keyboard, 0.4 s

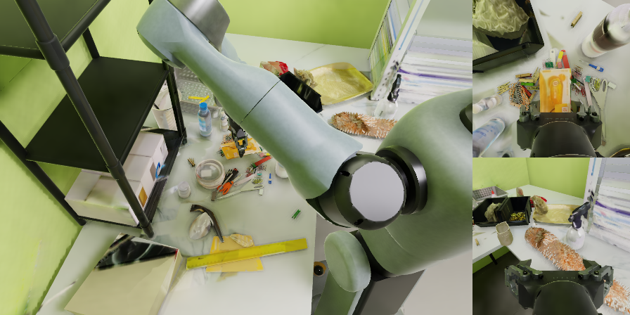R 596 747 675, -46 57 68, 84 4 53, 103. L 5 812 654, 4 100 2, 29 1 -96, 65. Camera 875, 0 80 60, 100 0 0

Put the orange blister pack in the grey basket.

L> a15 r50 w37 i3 q4 j4 x40
